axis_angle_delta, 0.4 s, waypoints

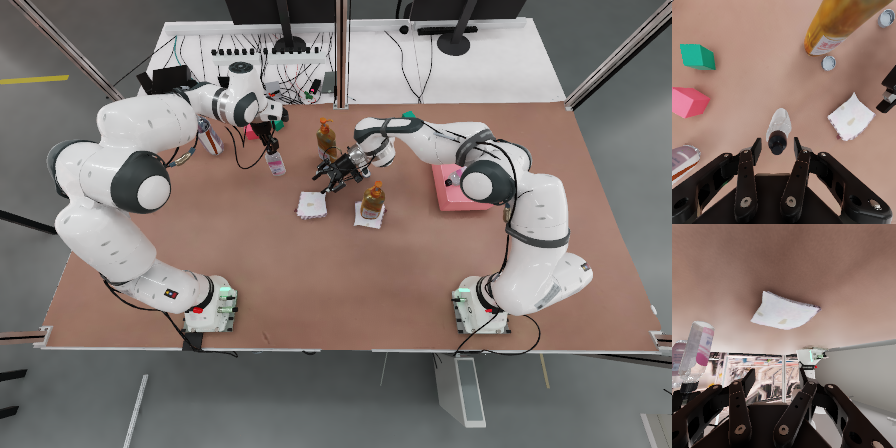R 426 105 131, -45 80 -39, -87 -50 0, 72. L 576 307 187, -2 1 -100, -71 -70 1, 55. Camera -96 14 1051, 36 1 -93, 0 -100 -1

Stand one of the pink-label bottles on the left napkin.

right position: 0.0 0.0 0.0; gripper: 7.2
left position: -0.1 0.2 -1.7; rotation: -0.34 -0.93 0.09 0.9; gripper: 5.5
